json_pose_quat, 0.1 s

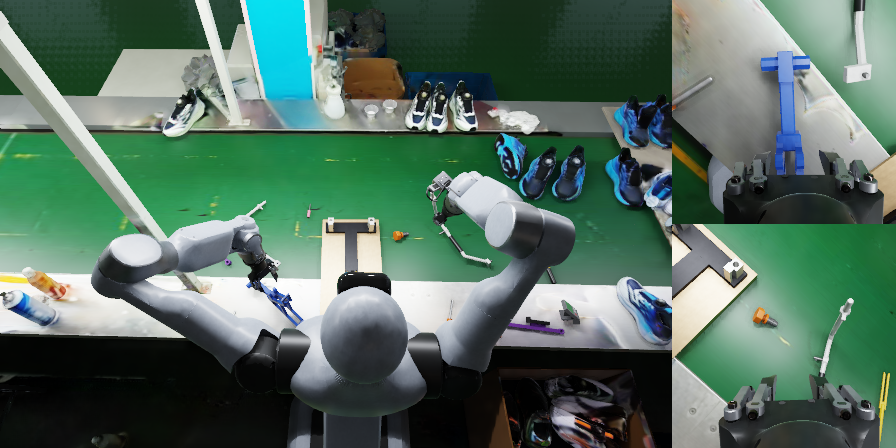R 518 -286 268, 33 0 -94, 65 -72 23, 38. L 322 288 126, -11 -14 -98, 76 -65 0, 55. Camera -192 33 1330, 54 2 -84, 3 -100 -1
{"right": {"position": [0.518, -0.286, 0.268], "rotation": [0.063, 0.915, 0.368, 0.156], "gripper": 0.038}, "left": {"position": [0.322, 0.288, 0.126], "rotation": [0.039, 0.904, 0.418, -0.079], "gripper": 0.055}}

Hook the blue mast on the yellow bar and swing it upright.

{"right": {"position": [0.514, -0.281, 0.271], "rotation": [0.091, 0.901, 0.393, 0.158]}, "left": {"position": [0.318, 0.294, 0.122], "rotation": [0.039, 0.898, 0.430, -0.083]}}
